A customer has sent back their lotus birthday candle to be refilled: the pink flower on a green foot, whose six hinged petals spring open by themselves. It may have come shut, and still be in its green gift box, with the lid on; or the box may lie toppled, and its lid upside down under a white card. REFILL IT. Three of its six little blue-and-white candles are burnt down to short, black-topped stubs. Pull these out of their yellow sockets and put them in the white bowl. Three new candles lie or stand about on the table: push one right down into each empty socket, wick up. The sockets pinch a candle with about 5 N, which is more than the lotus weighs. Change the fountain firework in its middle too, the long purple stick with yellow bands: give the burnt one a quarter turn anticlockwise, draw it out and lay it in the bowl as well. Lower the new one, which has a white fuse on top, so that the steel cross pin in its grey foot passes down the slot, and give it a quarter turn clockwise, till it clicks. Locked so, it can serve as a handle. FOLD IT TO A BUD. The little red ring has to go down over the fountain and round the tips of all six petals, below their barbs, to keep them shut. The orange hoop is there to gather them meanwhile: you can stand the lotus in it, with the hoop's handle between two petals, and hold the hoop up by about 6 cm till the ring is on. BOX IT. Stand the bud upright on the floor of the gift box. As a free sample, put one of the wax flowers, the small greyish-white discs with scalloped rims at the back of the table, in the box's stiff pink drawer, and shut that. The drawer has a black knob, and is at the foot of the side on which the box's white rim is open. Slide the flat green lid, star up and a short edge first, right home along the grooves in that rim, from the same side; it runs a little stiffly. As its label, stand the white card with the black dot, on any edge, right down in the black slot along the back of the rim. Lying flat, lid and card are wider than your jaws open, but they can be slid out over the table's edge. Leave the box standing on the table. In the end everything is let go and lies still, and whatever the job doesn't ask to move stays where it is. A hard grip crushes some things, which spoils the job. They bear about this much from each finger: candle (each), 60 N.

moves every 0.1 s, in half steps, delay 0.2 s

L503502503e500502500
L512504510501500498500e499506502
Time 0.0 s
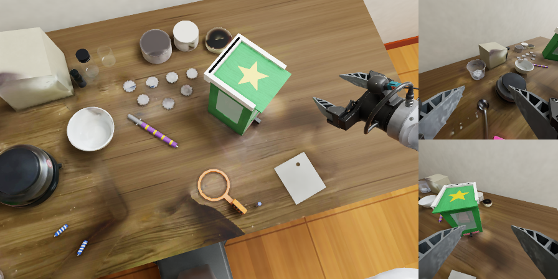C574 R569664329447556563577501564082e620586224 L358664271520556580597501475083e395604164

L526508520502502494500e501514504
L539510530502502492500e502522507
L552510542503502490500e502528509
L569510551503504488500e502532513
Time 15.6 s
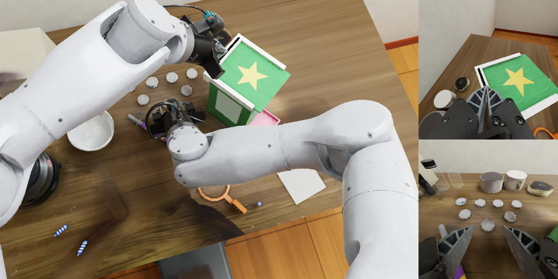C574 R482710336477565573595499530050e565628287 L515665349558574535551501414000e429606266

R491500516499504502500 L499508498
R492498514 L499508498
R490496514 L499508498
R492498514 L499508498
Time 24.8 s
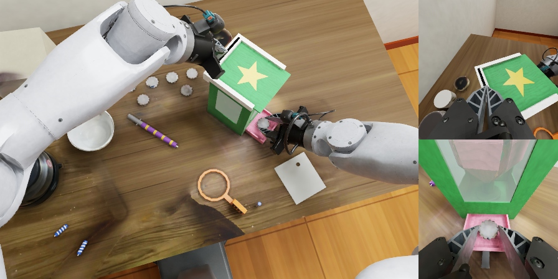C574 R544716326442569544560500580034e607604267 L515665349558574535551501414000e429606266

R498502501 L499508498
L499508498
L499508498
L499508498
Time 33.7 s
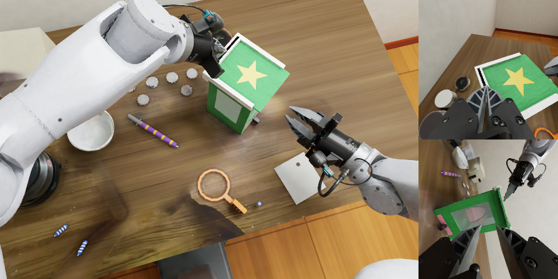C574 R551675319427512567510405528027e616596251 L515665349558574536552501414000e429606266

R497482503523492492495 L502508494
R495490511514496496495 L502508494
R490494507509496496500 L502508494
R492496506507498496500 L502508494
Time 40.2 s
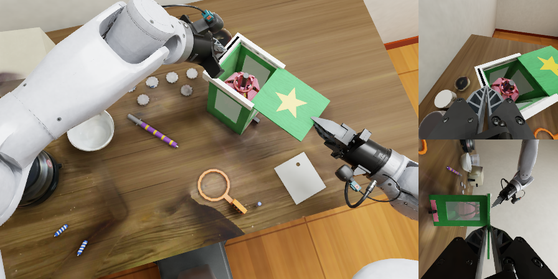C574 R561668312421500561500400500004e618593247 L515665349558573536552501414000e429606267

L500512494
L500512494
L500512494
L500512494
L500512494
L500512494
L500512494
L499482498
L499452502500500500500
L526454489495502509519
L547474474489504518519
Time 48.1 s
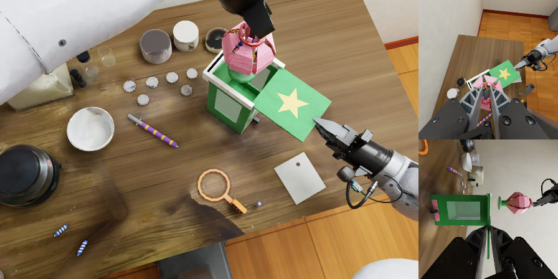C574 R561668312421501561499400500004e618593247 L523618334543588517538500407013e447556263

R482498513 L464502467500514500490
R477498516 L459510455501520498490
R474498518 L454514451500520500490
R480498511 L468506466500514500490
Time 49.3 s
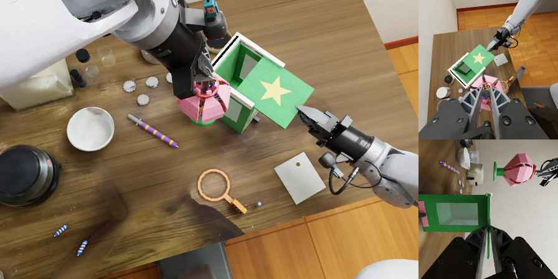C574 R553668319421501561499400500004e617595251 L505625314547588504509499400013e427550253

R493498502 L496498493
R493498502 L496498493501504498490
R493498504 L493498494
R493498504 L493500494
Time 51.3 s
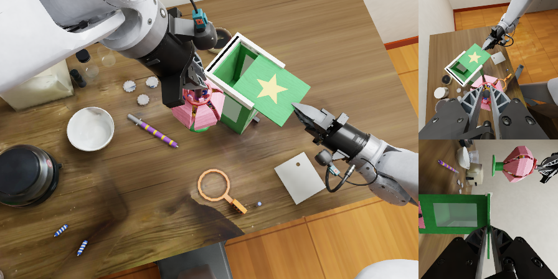C574 R551667320421500561500400500006e616596251 L502626310547588502504500400013e424550252

R526504482 L467536462498512499490
R548504464 L463542456498516499490
R552508465 L465538463498512499490
R523516469485508502500 L467536462498512499490
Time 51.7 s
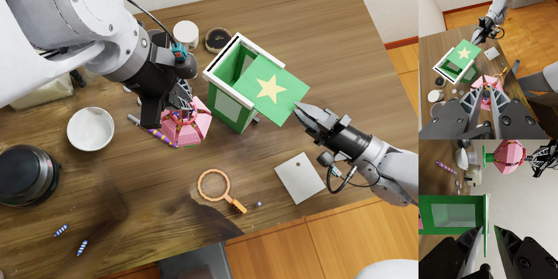C574 R553666318420498560501400499020e617595251 L495633303547588497492501400013e418551249

R499522466475512507500 L462540458498516499490
R491518466477508508500 L467536462498514501490
R492518469477508508500 L467536462498514501490
R491522466474510509500 L463542456498516499490e466526486
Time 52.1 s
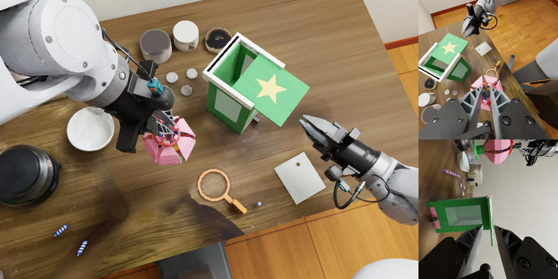C574 R556669312423503564504401509020e618593247 L488640295546588491481500402013e412554246

R493520467477508508500 L468538460496512499490e468526487
R493520467477508508500 L470536458496514499490
R492522464473512509500 L465542457498516499490
R490520468477510508500 L469536462496512499490
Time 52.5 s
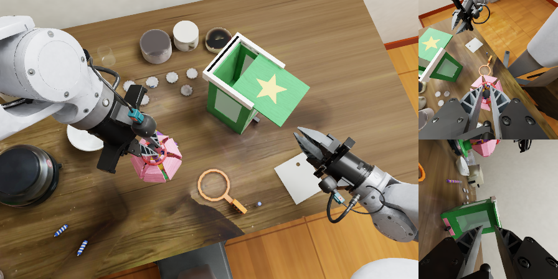C574 R554673306427509568512404525020e618592245 L481647288545588486470500405013e407557243

R489518466477508508500 L473540465498512499490
R488524461470510510500 L469552462500514500490
R492518469477508508500 L478542467496508499490
R491518466477508508500 L484546475496506499490
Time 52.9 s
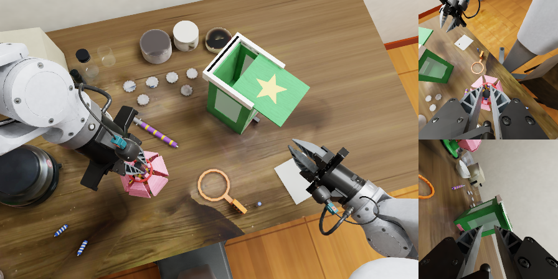C574 R551677300431517571520411541020e619592244 L475655281543588482460501409013e404560241

R489524459470512510500 L483560479498508499490
R490518468479508507500 L489544480
R490518468479508508505 L495546488e493532509
R487526459469512512505 L495560495500502500490e494540515
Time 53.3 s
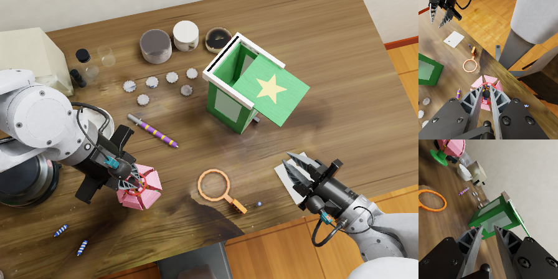C574 R549680294435525572529421554020e619591243 L471665276542588478454500411013e402565242

R481528449463512512500 L499542489
R481528451463512512500 L502514492
R483526451465514513500 L501504498
R481526451465514513500 L501502498
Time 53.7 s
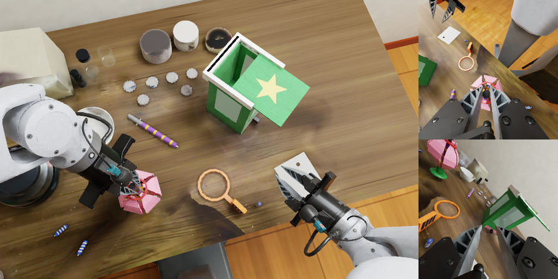C574 R546685286439535571540437566024e619592244 L470673275542588478454500411013e401570244

R481526449465512513500
R481526451465512513500 L501502496
R481528451465512513500 L501502496
R479526450467512513500 L501502496
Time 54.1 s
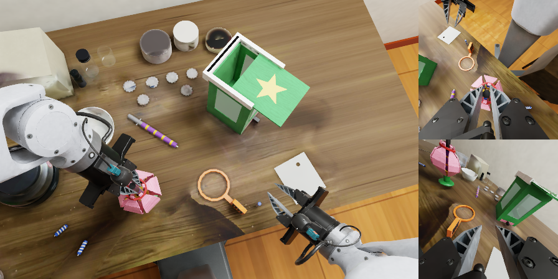C574 R542690277442547567553459574024e618593245 L470673276542588478454500411013e401570244

R479528450465512513505 L501502496
R480528455467512513505 L501502496
R485518471481508509500
R484518483488502505500
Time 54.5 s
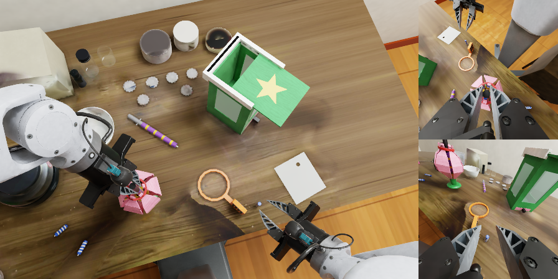C574 R538696268444557560564484575027e617596248 L470673275542588478454500411013e401570244

R486522492489502503500
R487522494491502504500
R488518497493502502500
R491516495496502501500
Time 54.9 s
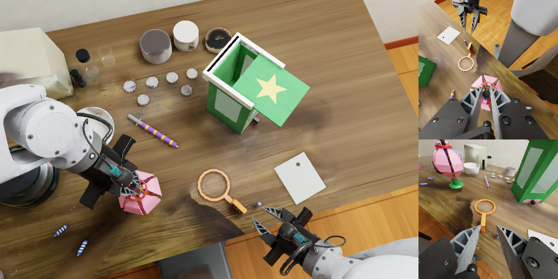C574 R535700265444561556567494574029e616600252 L470673275542588478454500411013e401570244

R495512496496502501500
R495512496
R496510499496500501500
R497510497495500503500
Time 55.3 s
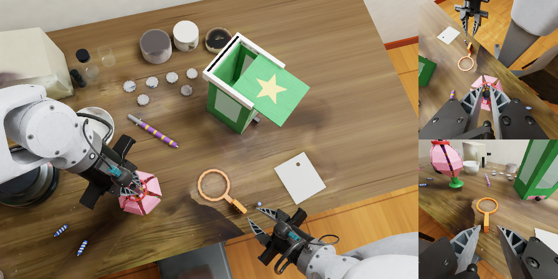C574 R533703265444562555568497573029e614603255 L470673275542588478454499411013e401570244

R496510499498502501500
R498508499
R499504496
R503502497
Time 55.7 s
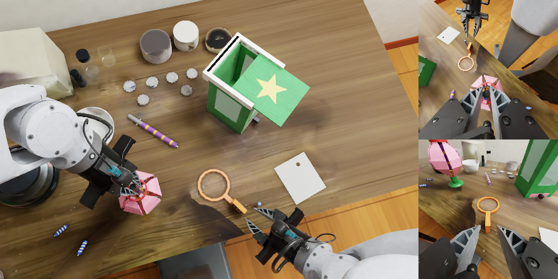C574 R532704265443563554568499573029e613605257 L470673275542588477454499411013e401570244

R504502499
R504502499
R504502499
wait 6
R486522513
R469542527
R458540532499498502493
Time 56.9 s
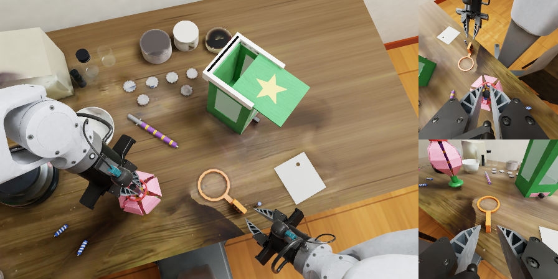C574 R532705265444563554569499573029e612606258 L470673275542588477454499411013e401570244

R458536530499498502493
R474518518501498502474
R486504504501498502478
R496500499500500500488
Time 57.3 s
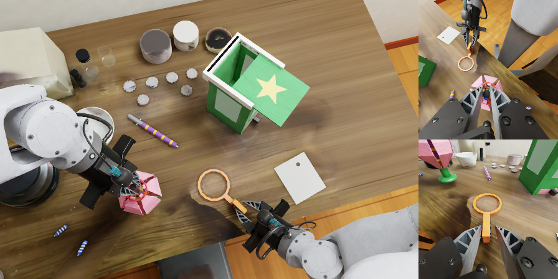C574 R526713271444563553569500573018e607613264 L470673275542588477454499411013e401570244

R498500501500500500488
R498500501500500500488
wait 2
R473494501500490500490
R448488500500480500490
R430488503502474501490
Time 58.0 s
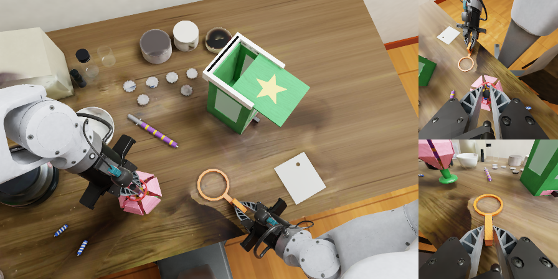C574 R525713271443563552568500574013e605614265 L470673275542588477454499411013e401570244

R423492507501472502490
R440494506501480502490
R441496508502480501490
R431498501500474500490
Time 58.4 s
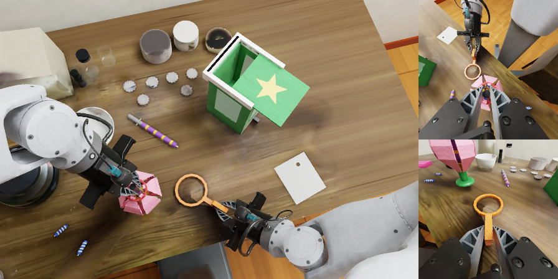C574 R512712270435563541554500584013e602615269 L470673275542588477454499411013e401570244

R440494508501478502490
R448496506501482502490
R451498505502482501490
R453496503501484502490
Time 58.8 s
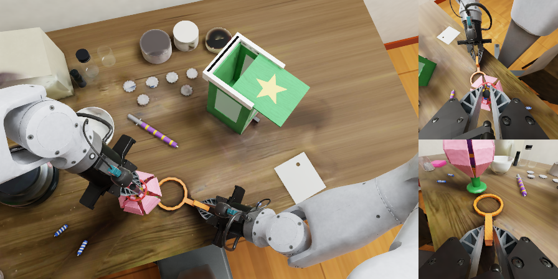C574 R501712270429564530540501592013e597616274 L470673275542588477454499411013e401570244

R462496504501486502490
R474498503502490501490
R480498505502492501490
R480502503500494500490
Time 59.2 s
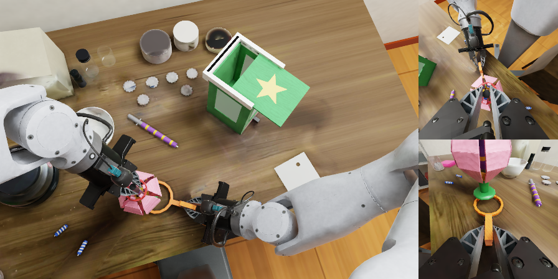C574 R493712270426563523530500596013e593617278 L470673275542588477454499411013e401570244

R482502505500494500490
R485500502
R486500504502496501490
R487502502
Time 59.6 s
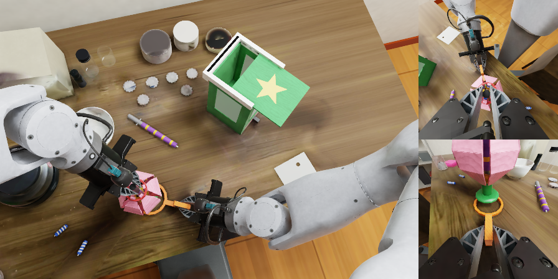C574 R490713270425563519525501597013e591618279 L470673275542588477454499411013e401570244

R487502502502496501490
R489500501
R494500500
hold
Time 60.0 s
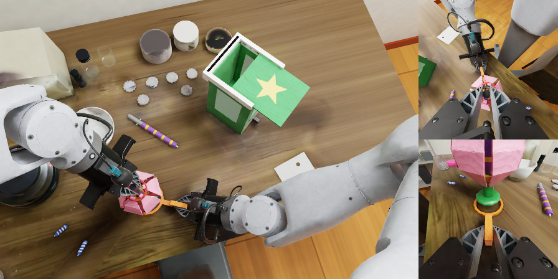C574 R488713271424563518523500597013e589619280 L470673275542588477454499411013e401570244

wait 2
L500516500
L499532498
L499532498
L498522499
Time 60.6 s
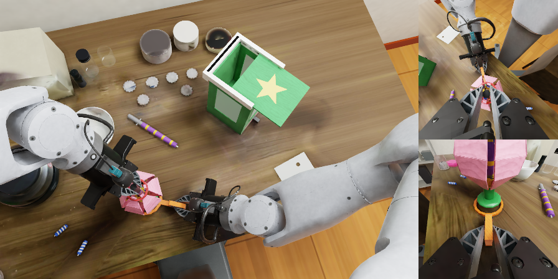C574 R487713271424563518523500597013e589619280 L470675275542588478454500411013e401571245

L499516502
L500514500
R500488500 L500508500500500500518
R500474500 L498502499500500500518
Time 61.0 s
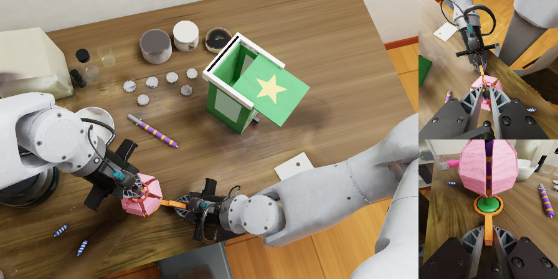C574 R487713271424563518523500597013e589618280 L470680275542588478454499411013e402573246

R499470502 L497492503505516505530
R499474502 L495484505507530510519
R500478500 L496478507509534511526
R500478500 L496480507511536512518
